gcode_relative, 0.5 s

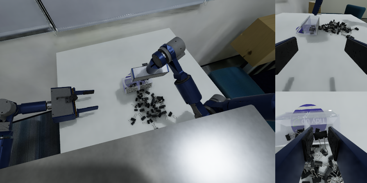R 529 -154 88, 46 -1 -89, -1 -100 0, 26. L 464 124 85, 11 -93 -35, -99 -12 0, 86. Base. Head -14 58. Camera 117 -14 655, 51 -13 -85, -24 -97 0

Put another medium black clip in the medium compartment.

T1 G91 G1 X23.1 Y-11.2 Z-5.1 A0.2 B-1.4 C3.3 S13.8
